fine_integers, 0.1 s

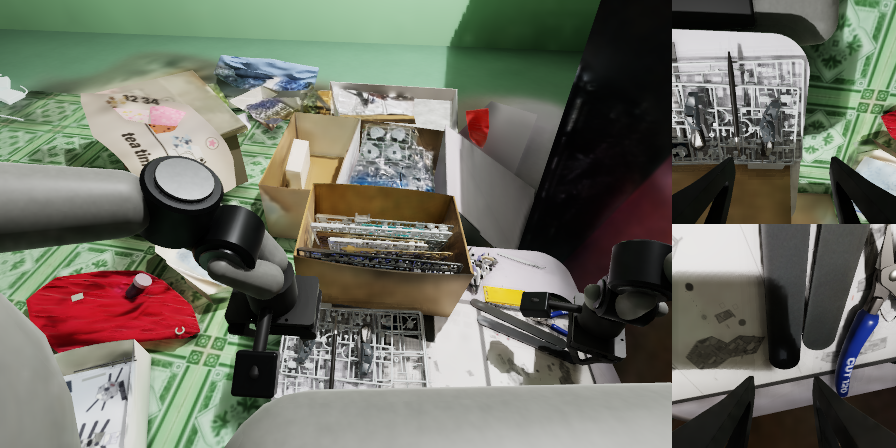R 301 -369 39, -9 -16 -98, 87 -49 0, 36. L 275 134 183, 0 1 -100, 8 100 1, 60. Base. Camera 66 61 615, 69 -1 -72, -2 -100 -1
30111,-36944,3896,26245,15297,-2395,3612,27542,13364,18317,-1257,-31346,-124,5996,0,0,0

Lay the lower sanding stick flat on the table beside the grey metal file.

30154,-36929,3469,26259,15312,-2423,3625,27564,13360,18328,-1274,-31361,-149,6000,-1,0,1
